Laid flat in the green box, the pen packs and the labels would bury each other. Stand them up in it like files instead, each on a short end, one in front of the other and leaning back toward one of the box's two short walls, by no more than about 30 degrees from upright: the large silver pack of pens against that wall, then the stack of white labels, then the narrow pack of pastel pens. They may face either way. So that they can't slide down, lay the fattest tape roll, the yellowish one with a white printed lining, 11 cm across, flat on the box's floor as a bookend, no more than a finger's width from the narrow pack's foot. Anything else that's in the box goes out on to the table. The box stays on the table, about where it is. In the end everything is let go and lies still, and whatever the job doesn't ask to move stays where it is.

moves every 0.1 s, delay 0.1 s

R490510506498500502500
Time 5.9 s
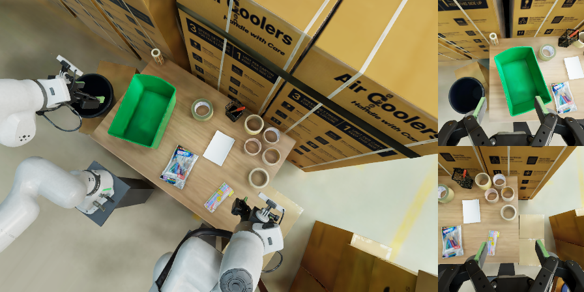C580 R536705234527588539584497447086e442661117 L390701335529586543582501442086e317662200

R479520512496500503500
R464534521492501506500
R453544527490501508500
R446551532488502509474
R443555533487502510474
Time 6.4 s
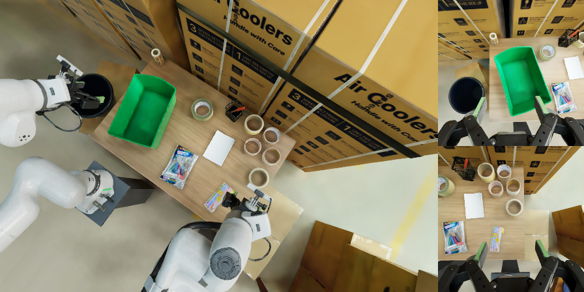C580 R526714239524591533585497447084e444658118 L390701335529586543582501442086e317662200

R442557535487502511477
R443557536487502511487
R443557538487503511500
R443557540487503511500
R443556542487503511500
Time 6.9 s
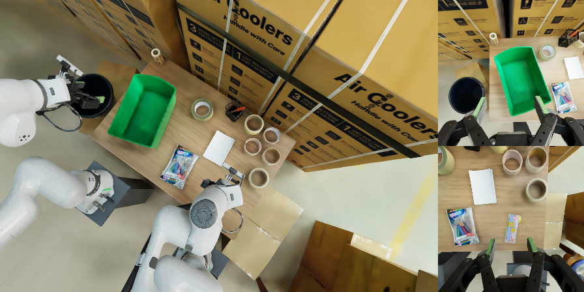C580 R504735249513598517585498447059e453647130 L390701335529586543582501442086e317662200

R442556544486503511500
R441557545486503511500
R440558546486503512500
R438558547486503512500
R438559547486503513500
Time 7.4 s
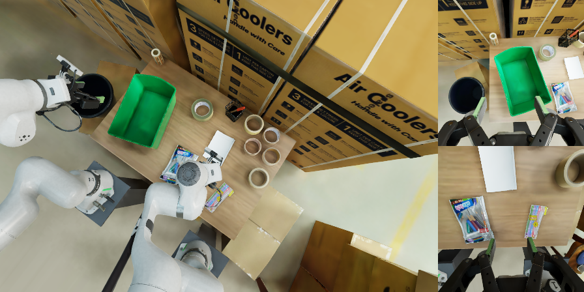C580 R483756260503600500585497447059e463636156 L390701335529586543582501442086e317662200

R439558547486503513500
R440557546487503512500
R447552542488503510500
R453548539489503509500
R463538533491503506500
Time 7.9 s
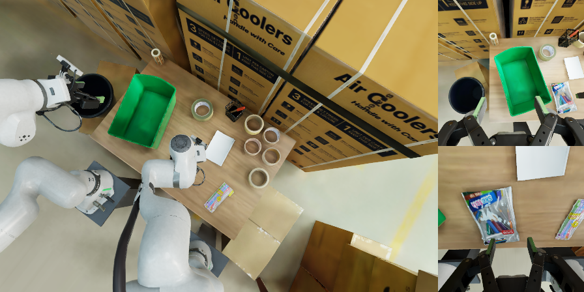C580 R462775272490598484584500446059e475637188 L390701335529586543582501442086e317662200

R471530528493502505500
R483518521496502502500
R491509515
R498502510
R500498507
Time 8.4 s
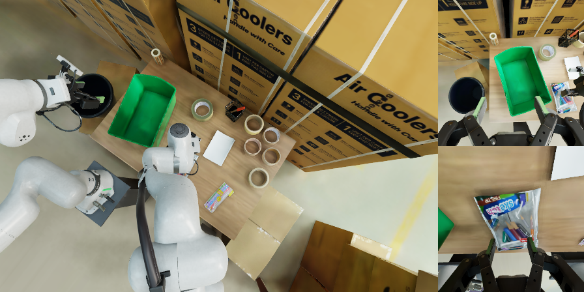C580 R453785278483596478583502444059e480644205 L390701335529586543582501442086e317662200

R501497505
R501497504
R501498502
hold
hold
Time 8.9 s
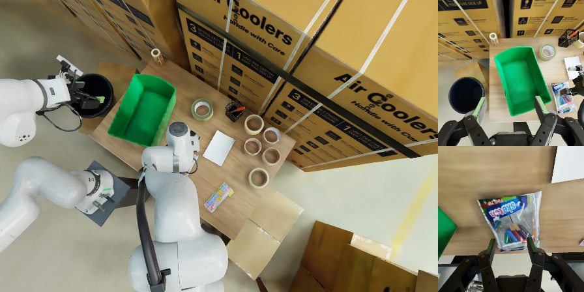C580 R453784280485596478583501444060e480644206 L390701335529586543582501442086e317662200

hold
hold
hold
hold
R501508500
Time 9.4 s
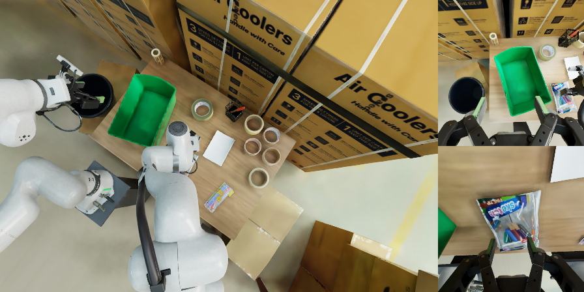C580 R453784280485596478583500444060e481644206 L390701335529586543582501442086e317662200

R502517499
R502526498
R502534499
R501535501
R500533501
R498525501
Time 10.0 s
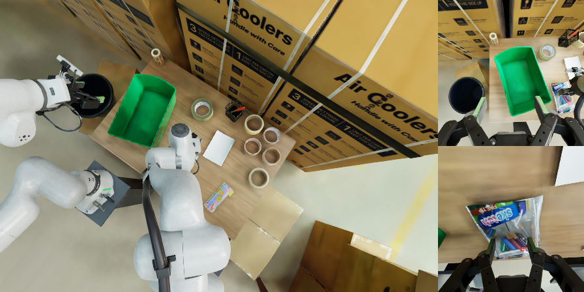C580 R454793278485596476583499444060e482647211 L390701335529586543582501442086e317662200

R497518501
R493510495502502500500
R488508487502503500500
R481508474502505500500
R474508461502506501500
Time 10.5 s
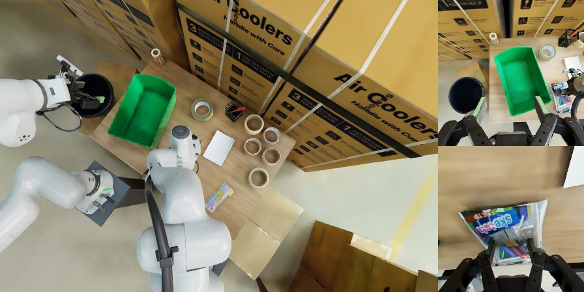C580 R453797278485596476582499443060e482649214 L390701335529586543582501442086e317662200

R469506450502508501500
R467505441501508501500
R471505440501508500500
R475506442500508500500
R484505453501507500500
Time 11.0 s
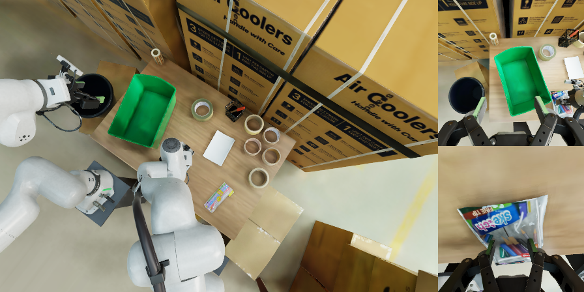C580 R442797266482596478578500437060e478645209 L390701335529586543582501442086e317662200

R490505462501505500500
R497498472501504499500 L501500499
R500492478501503499500 L503500498
R507482487 L513500492
R513474494502500499500 L523501485
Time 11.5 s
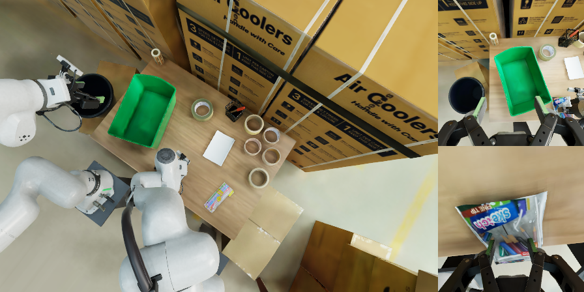C580 R437796257482596479575500434060e475642203 L390701334529586543581501442086e317662200

R529470508504497498500 L541502472501500500500
R543468519506494498500 L555502461501500500500
R560475532507491497500 L565504450503501500500
R573484542508488496500 L568506444504501500500
R579491548508486496500 L565509439507502501475
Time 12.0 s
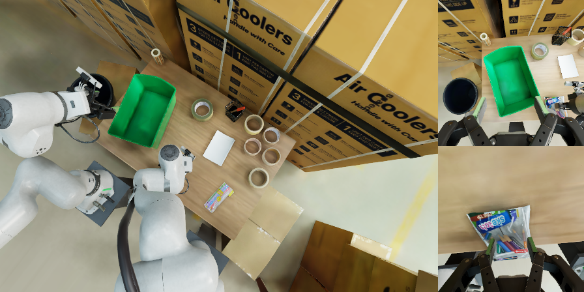C580 R448789264485597482578500437060e476640198 L406702324527586543580505440086e317663200

R579496550508485496500 L561512437509503501475
R576500551507485497500 L554518434511504502478
R573503553507484497500 L548522431513505503487
R570504553507484498500 L539528429516506504495
R568505553507484498500 L531532428518507505500
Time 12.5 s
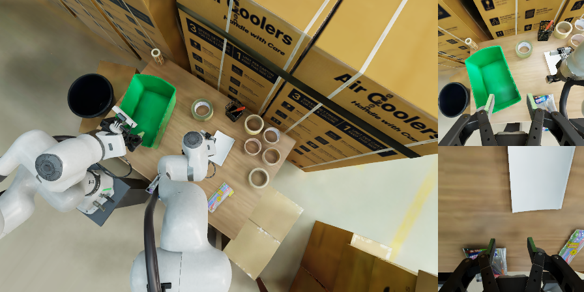C580 R478786282495599491587500450060e483642201 L428709300524582551575517436061e313666199

R562505550507486498500 L520537429521509507500
R557505547507486498500 L511541430523510508500
R545504539506488499500 L501545433525511509500
R535504533505490499500 L493548436526512509500
R520503522504492500500 L484551440528512510500
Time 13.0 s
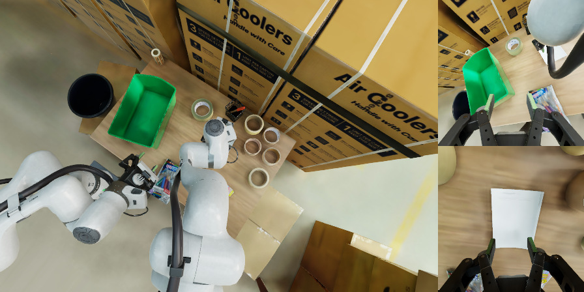C580 R500786298500600497592499462060e491647209 L436724272523569568561545435060e305675198

R510502514503494500500 L478553443528512511500
R503501508502495501500 L474555447529512512500
R501500505502496501500 L472557449529512512500
R501500504502496501500 L473562450528512513500
R500500503502497501500 L473565448528512514500
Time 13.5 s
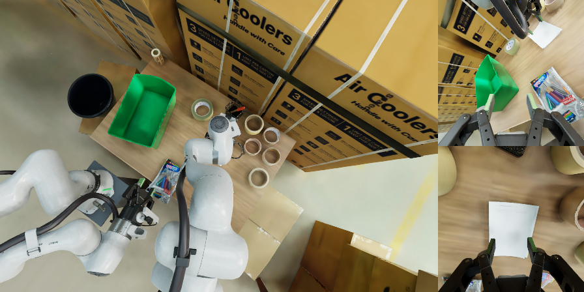C580 R504787302501600498594499465060e493649211 L429746251528544585540575448060e296683201

R500500502502497501500 L475569450528511514500
R500500502 L478572452528511514500
L484573456527510514500
L490573460527509513500
R497500499 L499567466526508511500
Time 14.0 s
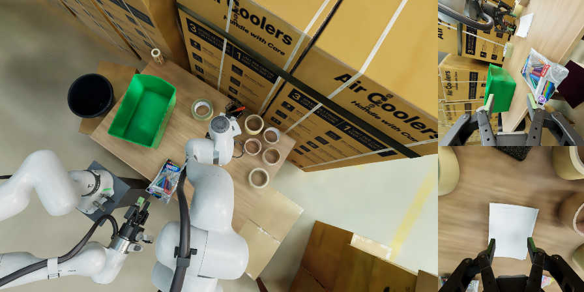C580 R504787303500600500595500468060e493649211 L420773233539521590514595472060e297691196

R497500499 L507562471525508509500
R498500498 L514550482521507506500
R498500498 L517541491518505504500
R499500498 L518527501514503502500
L517518506511502501500
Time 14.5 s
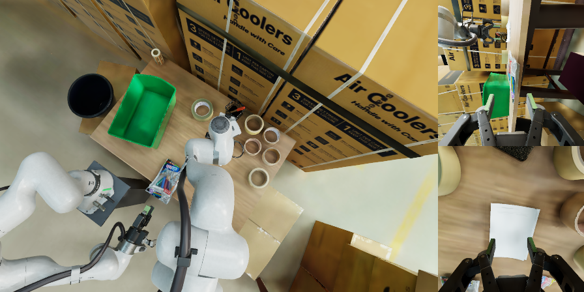C580 R504787303500600500595500468060e493649211 L421795226547507588501600492060e304707186

L513509505508501500500
L509504501505501500500
L506502498504501501500
L505501497503501501500
L504501497503501501500
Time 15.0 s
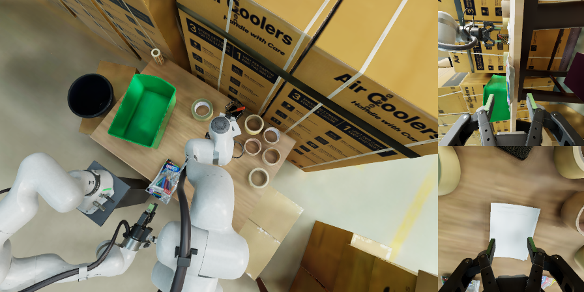C580 R504787303499600500595501468060e493649211 L423798228547501588501600498060e305714184

L504501497
L504501498
L503501499
hold
hold
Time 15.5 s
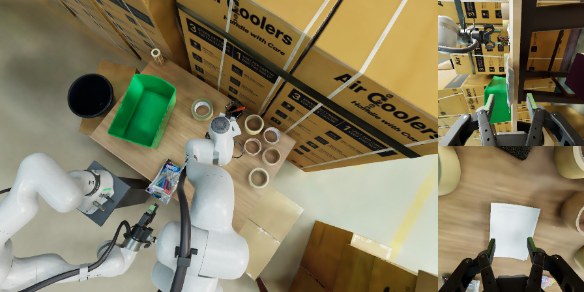C580 R504787303499600500595501468060e493649211 L425798227548500588500600500060e306715184

hold
L498498500
L497498500
L498499500
L498499500
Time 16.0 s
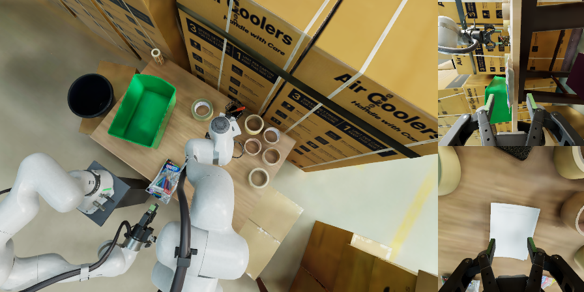C580 R504787303500600500595501468060e493649211 L425798228548499588500600501060e306716184

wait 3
L500499505499499500490
L502499510499499500490
L505499519499499500493
L507499527
L510500533
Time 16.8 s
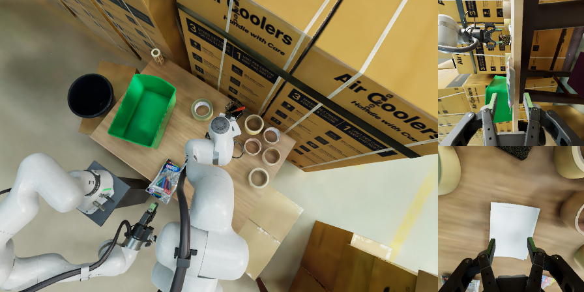C580 R504787303500600500595500468060e493649211 L425798230547498588501600501050e306716183

L512502535
L513503533e507501495
L512503530e508501495
L511504523
L509503518497502499500
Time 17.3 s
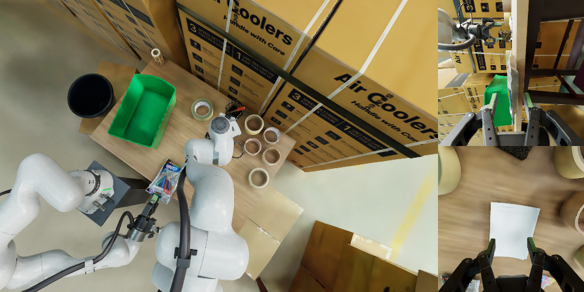C580 R504787303500600500595500468060e493649211 L427797240545498589500600502050e308717182

L507503511497502499500
L506503507497503499500
L505503505498503499460
L504503504498503499460
L504503504498503499460
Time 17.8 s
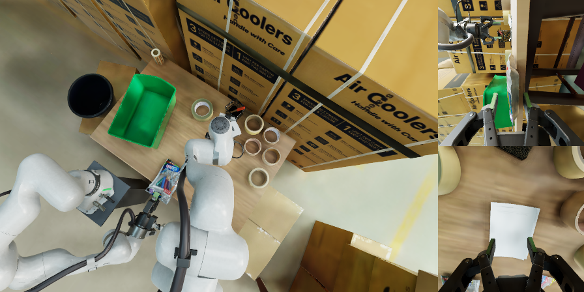C580 R504787303500600500595500468060e493649211 L428797242545498589499600502042e309717182

L504503504497502498463
L504502504498502498471
L503501503498501498480
L502500502499501499488
L501500501499500499488
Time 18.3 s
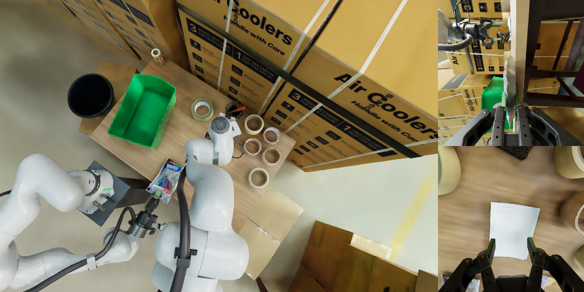C580 R504787303500600500595500468060e493649211 L429798243547500588500600500013e309717182

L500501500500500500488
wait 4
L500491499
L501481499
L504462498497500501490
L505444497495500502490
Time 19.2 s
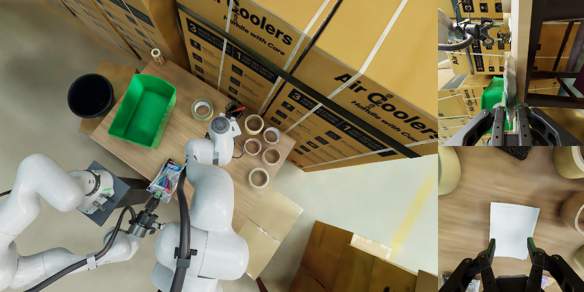C580 R504787303500600500595500468060e493649211 L430796244547499588501600500013e309715182

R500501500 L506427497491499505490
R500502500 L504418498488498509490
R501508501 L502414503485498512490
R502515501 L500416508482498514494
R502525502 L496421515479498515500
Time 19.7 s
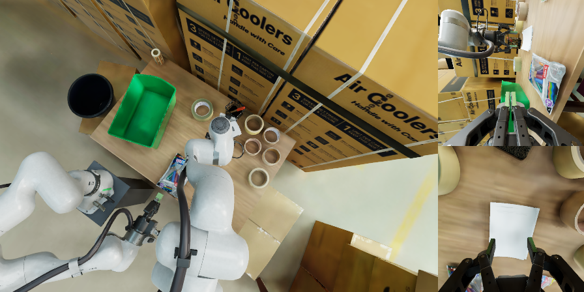C580 R504787302500600500595500467060e493649211 L437768241548508588501599490001e304700187

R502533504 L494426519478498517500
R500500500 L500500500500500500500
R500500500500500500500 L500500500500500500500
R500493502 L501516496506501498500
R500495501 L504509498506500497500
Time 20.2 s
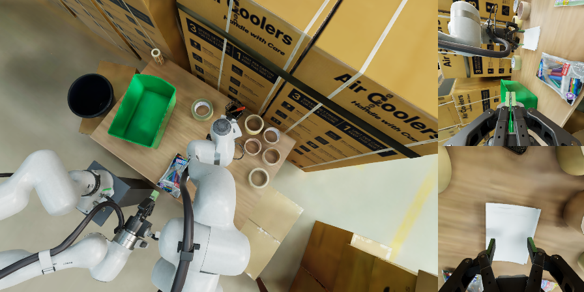C580 R505791302499600500594501467060e494651213 L438749243545526586495596473001e300681198

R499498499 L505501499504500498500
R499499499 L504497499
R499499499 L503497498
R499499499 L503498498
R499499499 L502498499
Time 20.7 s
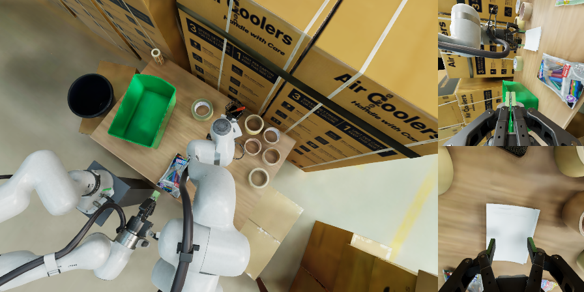C580 R505791302499600500594501467060e494650213 L438750243546522586496597477001e301684195

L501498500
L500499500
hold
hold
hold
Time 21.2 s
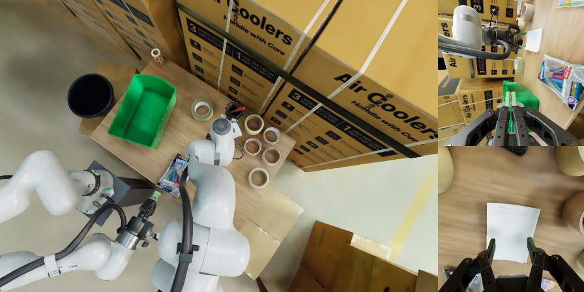C580 R504790302499600500594501467060e494650213 L439750242546521586497598478001e301685195

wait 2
R487499492499498500500 L495512509501499500540
R473497484498496500500 L492524517502500500540
R453495472497493501500 L485542520504500499540
R440492462496492500500 L481556521505501498540
R430489454495491500500 L478565505506502497540
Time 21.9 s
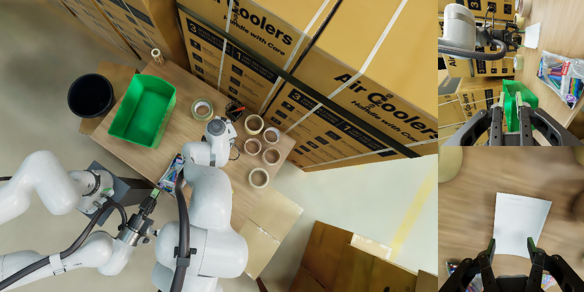C580 R496790298498600497596501471060e492649211 L436757245545518587496598482024e302688193

R426487449495490500500 L477568490506503497532
R427487449495491499500 L479565467506503497524
R429487449496491499500 L479560450506502496515
R437488454497492499500 L479552439506501495507
R443489458497493499500 L479546433506501495500
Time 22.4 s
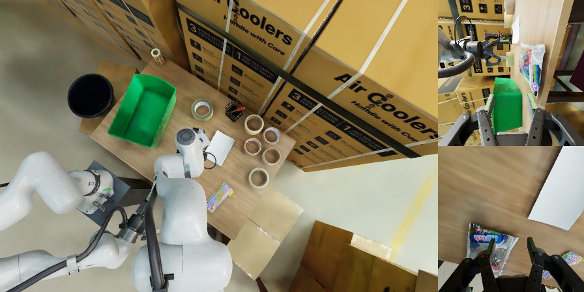C580 R468787281497599489599502486060e482643203 L427782239548511587495599491061e304697188

R457491467498495499500 L481538435506500495500
R466492474498497499500 L482532439505500495500
R481495485 L486524449504500495500
R491497493 L489518458504500495500
R498498498 L494509473502499496500
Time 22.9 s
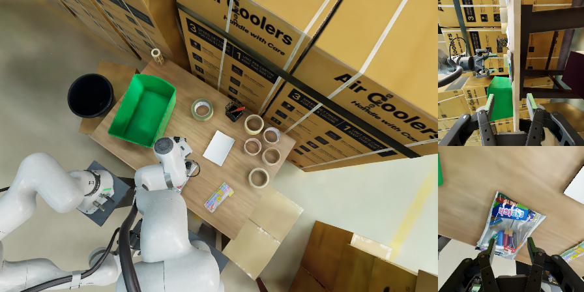C580 R453785270498599485600501494060e476639197 L419796218550503587496600498061e305707185

L497503483501499496500
L499499491499499496500
L499496493499499497500
L498496494498499497500
L497496493498499497500
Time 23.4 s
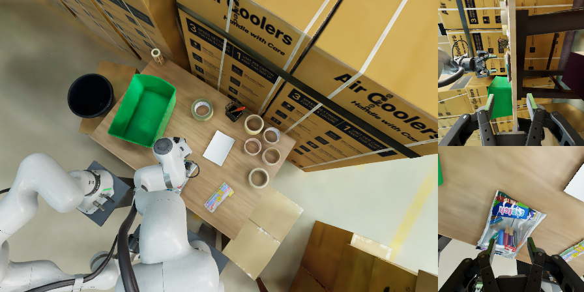C580 R453784270498599485600501493060e475639196 L419799215550500587497600501061e306712184

L497496494498500497500
L498496495
L499496497
L499497499
L499498500
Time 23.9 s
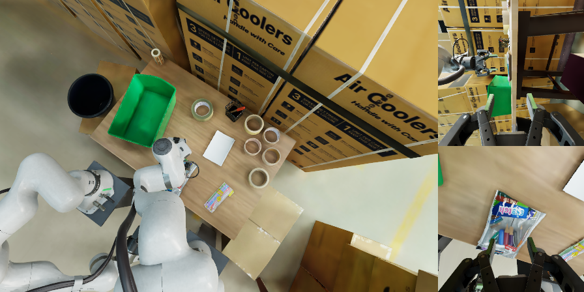C580 R453784270498599486600500492060e475639196 L419798213549500587500600500061e306711184

L498498500
L498499500
L498499501
L499499501
L499499502
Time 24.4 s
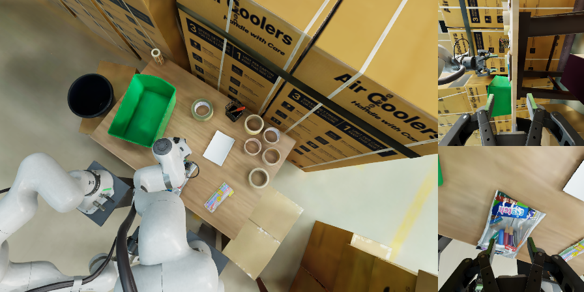C580 R453784270498599486600500492060e475639196 L418798212550500587500600500061e306711184

L500499502
L500499502
hold
hold
hold
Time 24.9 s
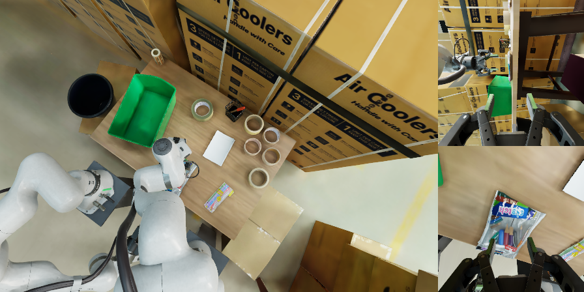C580 R453784270498599486600500492060e475639196 L418798213550500587501600500061e305711184

hold
hold
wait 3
R499509499 L504501506
R499517498 L508501511
R499527497 L513501518
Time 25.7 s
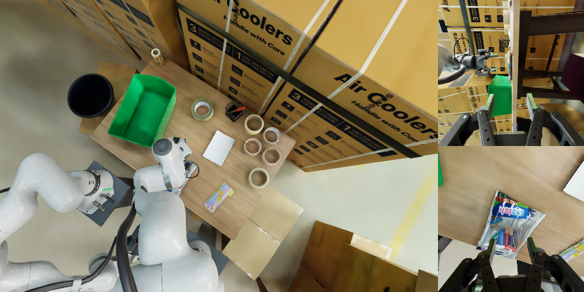C580 R453784270498599486600501492060e475639196 L418797214549500587500600500061e305711184

R499535497 L517503523
R500536499 L520503527
R500534500 L522504528
R499527501 L521505526
R499520501 L520505523
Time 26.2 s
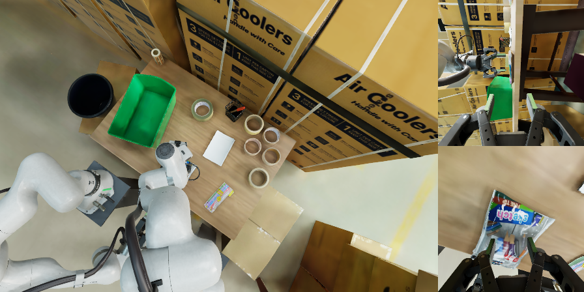C580 R452794268497599486600502492060e477642203 L422796222549500587500600500061e306711184

R494513495 L516506515
R490507489 L512506508
R483505478 L509506503
R477505468 L508506501
R476504462 L508506500
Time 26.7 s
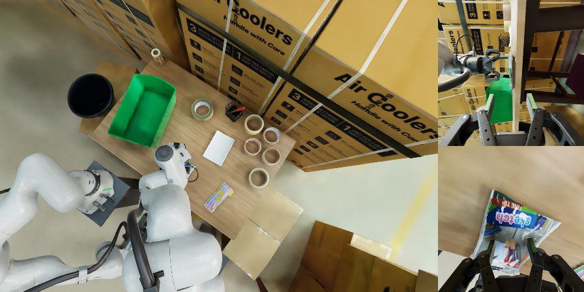C580 R449797266497599487600502492060e477643205 L425796226549501587500600499061e307712183

R477504460 L507505501
R483503466 L505504501
R489502472 L503504501
R495493481 L501503499
R498485487 L500502498
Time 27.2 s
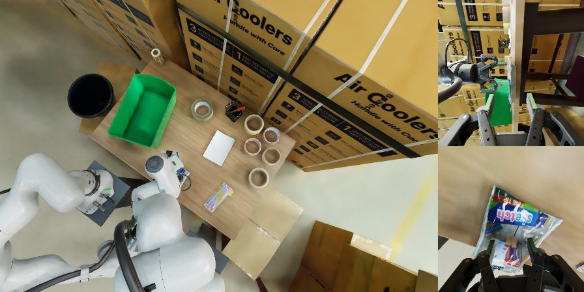C580 R442797257498599487600501493060e473641201 L427797227550500587501600499061e307713183

R506474499500501499500 L499502497
R514464510 L499501498
R530461527502501498500
R541461540503502498500
R554470552504503498500
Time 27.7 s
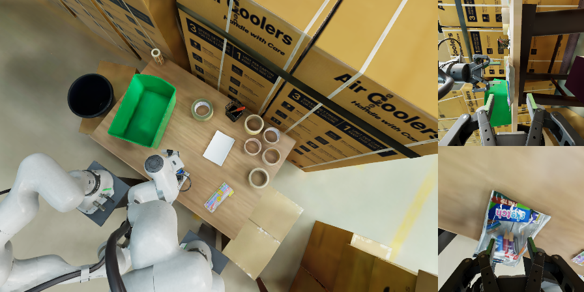C580 R445790260498599489599501489060e472639194 L427798227550501586500600499061e307714183

R562479557504504498500
R571490558504504498500
R575498557504505497500
R577506555505505498500
R577512555506505498500
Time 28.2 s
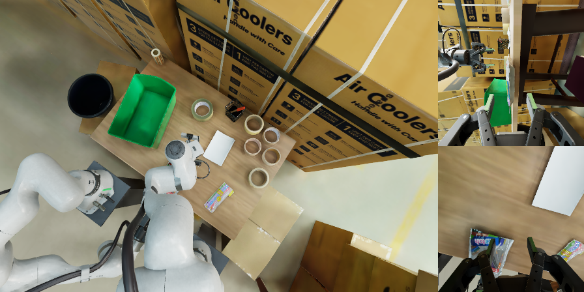C580 R469781279500600499598500480060e477638194 L427798227550501586500600499061e308714183

R575515555507505498500
R574516554507506498500
R567515552507505498500
R561513549506504498500
R548511542505503499500
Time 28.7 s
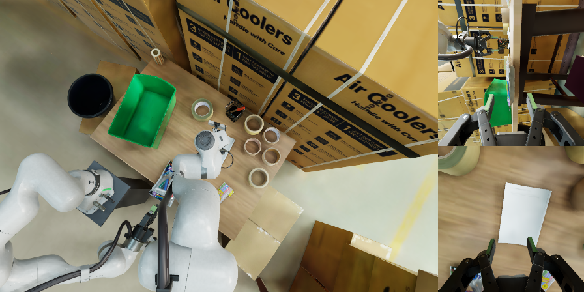C580 R495784297503600509595500469060e486643203 L427798227550501587500600499061e308714183

R539509536504501499500
R525508525
R515507516
R508506510
R506505507499497499500
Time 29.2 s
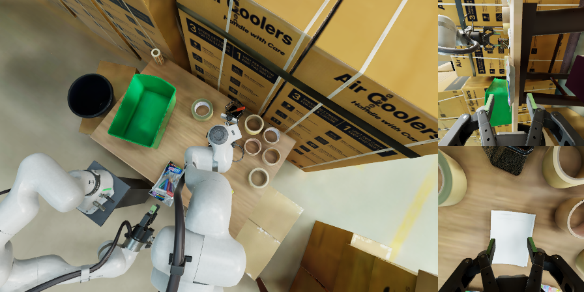C580 R506785305503599514594502465060e491647209 L427798227550500587500600500061e308714183

R506504506499497498500
R505504504
R504503502
R503502500
hold
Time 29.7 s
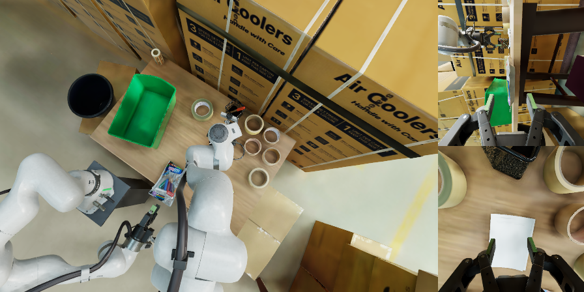C580 R507786307504599514595500467060e492648210 L426798227550500587500600500061e308714183

hold
R500499498
R499499498
R499499498
R499498499
